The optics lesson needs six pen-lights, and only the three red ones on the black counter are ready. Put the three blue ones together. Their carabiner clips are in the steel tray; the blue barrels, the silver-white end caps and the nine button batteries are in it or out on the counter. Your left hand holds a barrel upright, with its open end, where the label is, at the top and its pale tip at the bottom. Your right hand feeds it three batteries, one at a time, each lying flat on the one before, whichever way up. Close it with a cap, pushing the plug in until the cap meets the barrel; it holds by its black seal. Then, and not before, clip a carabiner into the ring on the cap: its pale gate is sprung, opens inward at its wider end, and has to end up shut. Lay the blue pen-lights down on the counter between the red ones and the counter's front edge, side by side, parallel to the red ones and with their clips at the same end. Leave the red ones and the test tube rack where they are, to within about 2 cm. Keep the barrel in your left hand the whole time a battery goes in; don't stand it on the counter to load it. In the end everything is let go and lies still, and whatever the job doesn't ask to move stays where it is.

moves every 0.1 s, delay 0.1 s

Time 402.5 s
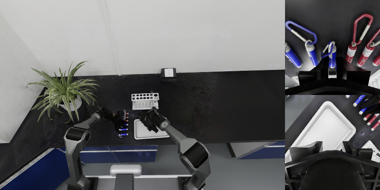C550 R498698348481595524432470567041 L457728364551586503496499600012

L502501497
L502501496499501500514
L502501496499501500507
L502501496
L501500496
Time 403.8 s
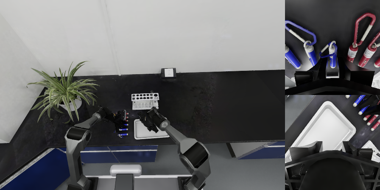C550 R498698348481595524432470567041 L458728364551586502497499600019

L494463501508498498500
L482460498508495499504
L472460496507492499500
L465465494505490499509
L463471493504489499507
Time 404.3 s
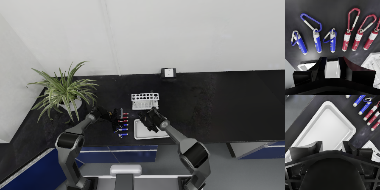C550 R498698348481595524432470567041 L455715362552585511495490599022

L469479493503491499510
L476486494502492500508
L482491496502494500500
L486494498501495500500
L490497501501496500500
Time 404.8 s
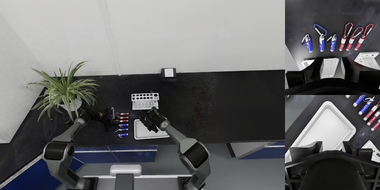C550 R498698348481595524432470567041 L444706358551584520484486598035

L490497502501496500507
L490497501501496500507
L489497500501496500500
L489497500501496500500
L490497500501496500500
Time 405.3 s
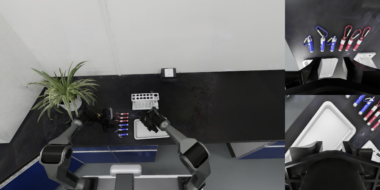C550 R498698348481595524432470567041 L441704357550583522481485597042

L493499502500497500500
L495500503
L496501504
L496501504
L496501504
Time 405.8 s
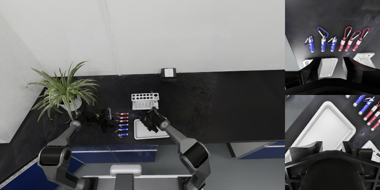C550 R498698348481595524432470567041 L440703356550583523481485597042

L496501505
L496501504
L497501504
L498501503
L499501503
L500501502
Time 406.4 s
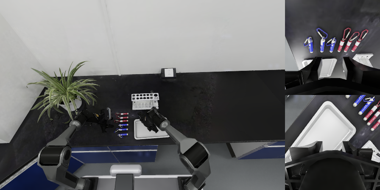C550 R498698348481595524432470567041 L439703356550583524479485597042

hold
hold
hold
hold
hold
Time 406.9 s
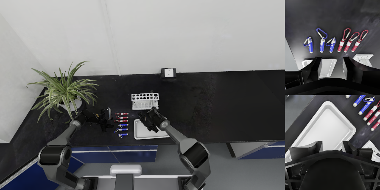C550 R498698348481595524432470567041 L439704356550583524479485597042

hold
hold
hold
hold
hold
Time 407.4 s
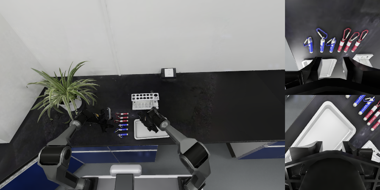C550 R498698348481595524432470567041 L439704356550583524479485597042

hold
hold
hold
hold
hold
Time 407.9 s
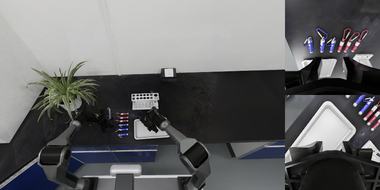C550 R498698348481595524432470567041 L439704356550583524479485597042

done
